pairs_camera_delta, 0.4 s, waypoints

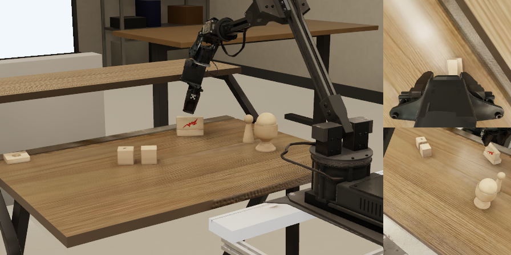R -3 -50 1355, -27 93 25, 2 -25 97, 38. Camera 366, -1 -97 -25

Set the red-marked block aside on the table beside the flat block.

position x=+4 y=-2 z=+11 rotation rx=+0.1 ry=-0.3 rz=+0.4 grip=-1
